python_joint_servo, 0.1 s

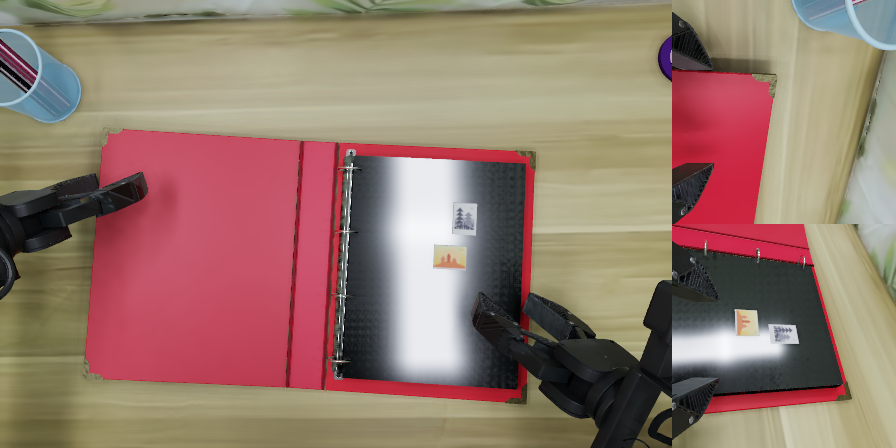R joints 45 -44 -9 -141 -91 39 -34, 253 -178 77, 45 40 -80, -4 -88 -46, 70. L joints 4 47 3 -104 83 66 11, 401 293 43, 42 -42 -81, -5 -90 44, 83. Camera 308 -8 720, 6 4 -100, 0 -100 -4
right.servo_j([0.778, -0.764, -0.156, -2.463, -1.595, 0.687, -0.586])
right.gripper.move(0.070)
left.servo_j([0.071, 0.825, 0.060, -1.812, 1.446, 1.145, 0.199])
left.gripper.move(0.083)

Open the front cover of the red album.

right.servo_j([0.774, -0.762, -0.155, -2.460, -1.592, 0.686, -0.585])
left.servo_j([0.069, 0.836, 0.051, -1.791, 1.422, 1.134, 0.161])
